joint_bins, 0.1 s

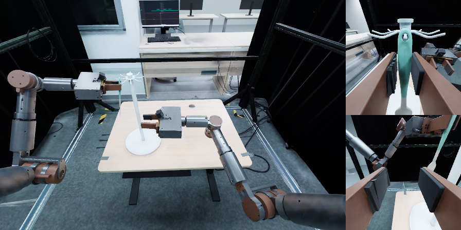R joints -62 105 93 -73 74 76 -79, 595 109 283, 1 100 1, 100 -1 0, 41. L joints -128 -77 84 -100 -77 83 37, 710 228 381, 26 -95 -18, -97 -26 -1, 18. Torso joints 348. Base. Camera 150 -3 696, 76 0 -65, 0 -100 -1

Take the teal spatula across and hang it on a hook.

128 128 128 128 128 128 128 142 129 127 127 128 127 127 129 0 128 128 128 128
